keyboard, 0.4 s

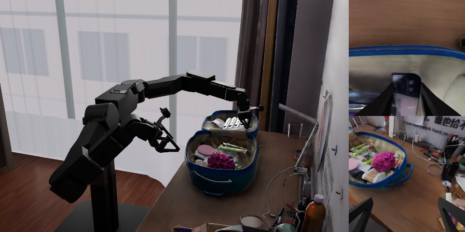R -5 558 1233, 82 54 20, 24 -1 -97, 99. L 391 715 1812, 22 97 -9, -28 -2 -96, 38. Base. Camera 827, 0 34 94, 100 0 0

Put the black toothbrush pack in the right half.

R> x1 L> a28 r63 s27 i3 e9 j5 x38
